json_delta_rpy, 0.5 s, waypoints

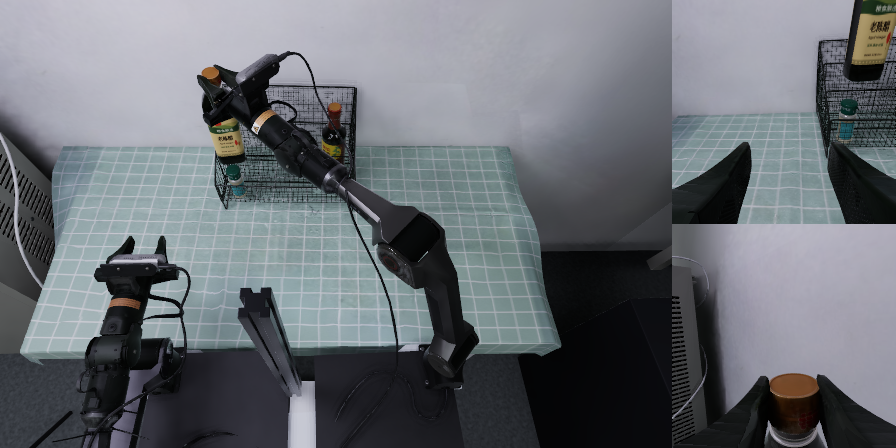R 437 160 432, 67 73 16, 74 -68 0, 32. L 193 303 234, 98 5 -17, 4 -100 -6, 52. Camera -177 -48 937, 50 -3 -86, -2 -100 2

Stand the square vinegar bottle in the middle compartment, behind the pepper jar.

{"right": {"position": {"x": 55.2, "y": 8.9, "z": -10.0}, "rotation": {"roll": -0.4, "pitch": 0.7, "yaw": -0.1}, "grip": 0.00}, "left": {"position": {"x": 0.8, "y": 0.7, "z": -0.2}, "rotation": {"roll": -0.3, "pitch": -0.2, "yaw": 0.1}, "grip": 0.53}}
